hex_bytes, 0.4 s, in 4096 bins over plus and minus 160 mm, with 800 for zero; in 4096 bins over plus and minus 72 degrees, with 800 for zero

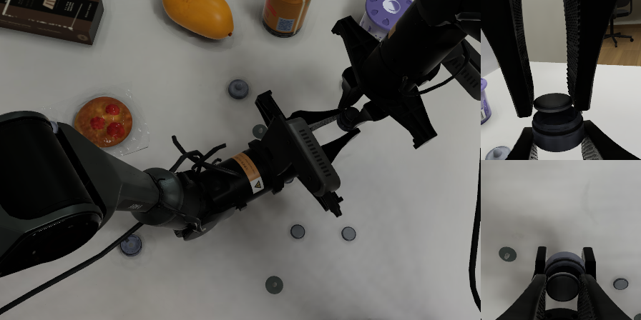R 201 575 314, -13 99 -1, 52 7 -85, 18. L 194 611 310, 85 6 53, 53 6 -85, 26. Camera 708, 10 92 39, 99 -10 0

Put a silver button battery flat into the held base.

7FD8037FD800800800F53800800800800800800F0A
